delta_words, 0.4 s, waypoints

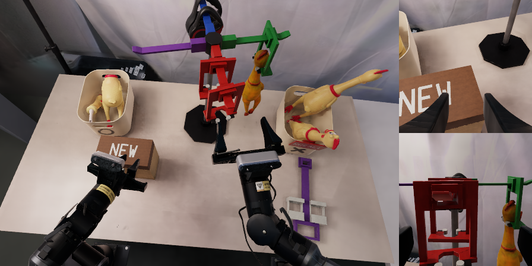R 110 482 257, -15 -13 98, 99 1 15, 99. L -188 654 228, 25 54 81, 94 5 -33, 35. Camera 902, 2 90 44, 100 -2 0

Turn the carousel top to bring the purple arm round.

R left 65 down 5 tipnear 3 ccw 1 tipright 1 open 1 L left 20 down 14 near 10 tipnear 7 ccw 4 tipleft 2 open 1
